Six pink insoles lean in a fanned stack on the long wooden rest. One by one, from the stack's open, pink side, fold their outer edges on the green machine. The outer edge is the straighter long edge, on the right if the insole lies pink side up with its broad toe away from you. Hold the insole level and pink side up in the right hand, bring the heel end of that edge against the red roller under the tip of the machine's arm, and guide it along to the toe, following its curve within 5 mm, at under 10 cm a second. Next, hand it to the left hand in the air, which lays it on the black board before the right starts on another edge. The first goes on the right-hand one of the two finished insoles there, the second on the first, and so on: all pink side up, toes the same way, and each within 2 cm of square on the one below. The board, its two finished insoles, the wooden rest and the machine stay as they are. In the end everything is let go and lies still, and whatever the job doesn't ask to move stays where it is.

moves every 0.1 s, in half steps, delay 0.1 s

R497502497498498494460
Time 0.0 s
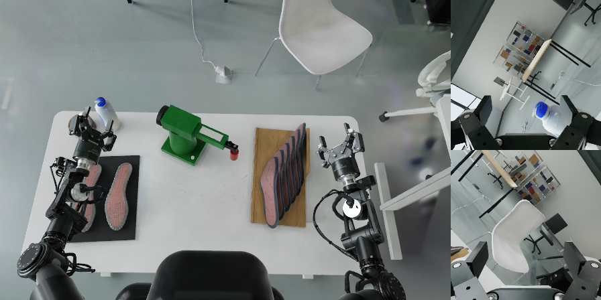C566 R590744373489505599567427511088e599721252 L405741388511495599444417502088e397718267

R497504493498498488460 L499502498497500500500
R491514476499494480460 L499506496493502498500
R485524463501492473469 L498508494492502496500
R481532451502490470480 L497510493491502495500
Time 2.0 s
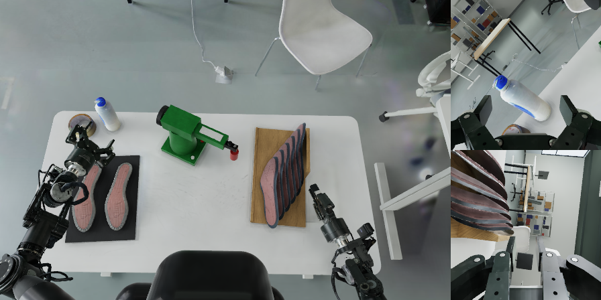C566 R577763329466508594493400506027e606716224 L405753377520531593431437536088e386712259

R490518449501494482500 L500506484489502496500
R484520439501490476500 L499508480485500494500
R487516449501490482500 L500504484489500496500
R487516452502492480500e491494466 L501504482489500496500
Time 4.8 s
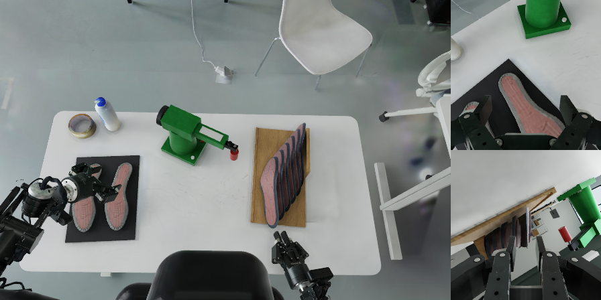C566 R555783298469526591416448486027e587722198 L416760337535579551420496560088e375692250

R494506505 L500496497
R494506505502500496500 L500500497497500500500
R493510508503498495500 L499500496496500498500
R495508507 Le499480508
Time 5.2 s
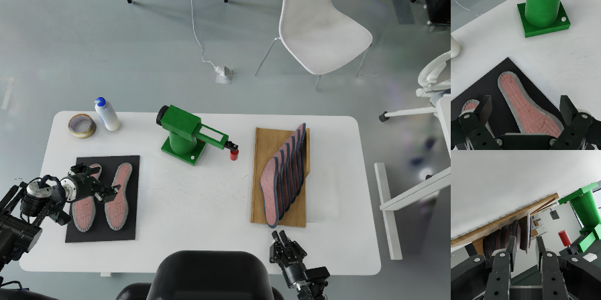C566 R554785299470526592413453485027e586724199 L416759336535580550420498560088e375690250

R498502504 Le499480508
L494496505
Re491502495 L498498504
Re491502495
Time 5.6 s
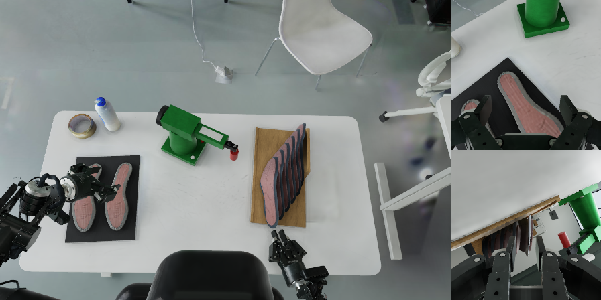C566 R554786299469526592413453484027e585725200 L416759336535580549420499560088e374687251

hold
hold
hold
hold
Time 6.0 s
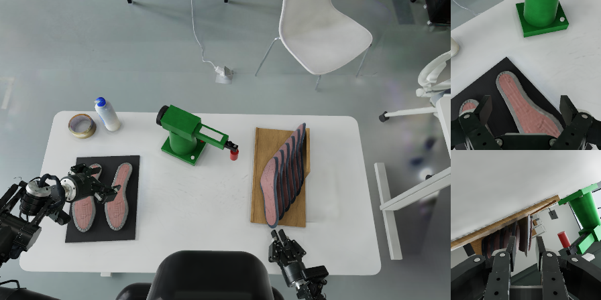C566 R554786299469525592413453484027e584725199 L416759336536580549420499560088e374687251

hold
hold
R495504509500500497500
R489508519
R487508528
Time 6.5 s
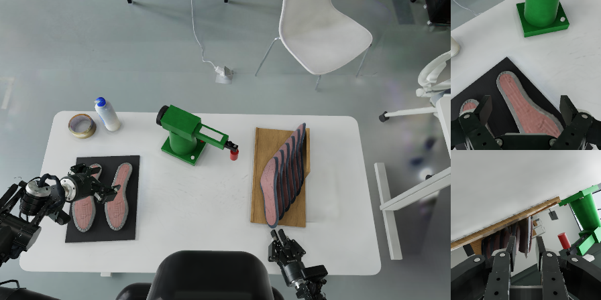C566 R554786300470526592413454484026e584726200 L416759336535580549420499560088e374687251

R485508530
R490506529
R490504526
R494502515501502502473
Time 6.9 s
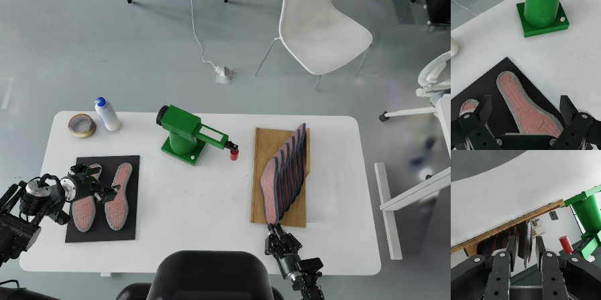C566 R551788305470526592412454484026e582729203 L416759336535580549420499560088e374687251

R495500507501500502473
R498502501500500500485e509500508
R501502502499500498490e512498508
R497494500500500500490
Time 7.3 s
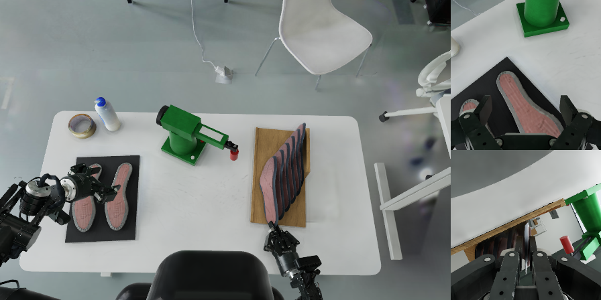C566 R551788307470525592413454484011e582730205 L416759336535580549420499560088e374687251

R494488499500500503490
R480472501500502513490
R468462502501506520490
R457468507500510528490
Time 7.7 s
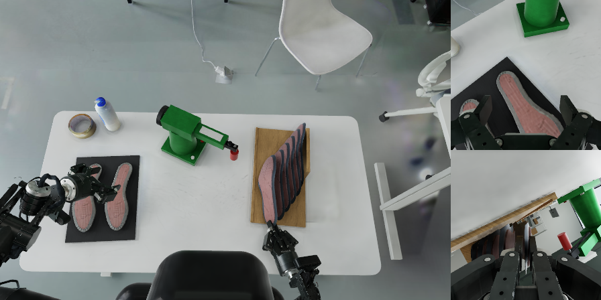C566 R548785307470524592415449485011e581730204 L416759336535580549420499560088e374687251

R450480512500512536490
R448482519500514538490
R450482525497514538490
R450480530496514537490
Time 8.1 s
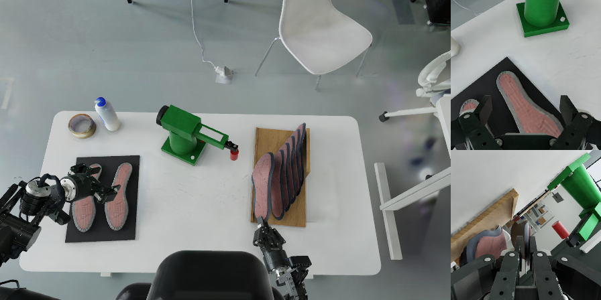C566 R540782309473518595427432492011e575733204 L416759336535580549420499560088e374687251

R451480532495514538490
R451484532496512539490e475522530
R452486533499510540490e480522536
R452490536500506536490
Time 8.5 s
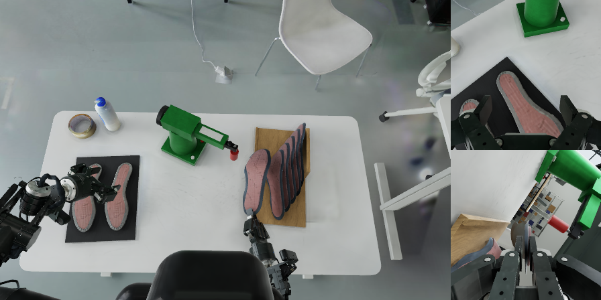C566 R530780314478515596448415502011e568737207 L416759336535580549420499560088e374687251

R452492536502506534490
R456496535500502528490
R464498532499500521490e496514547
R465496536501498517490e506514555
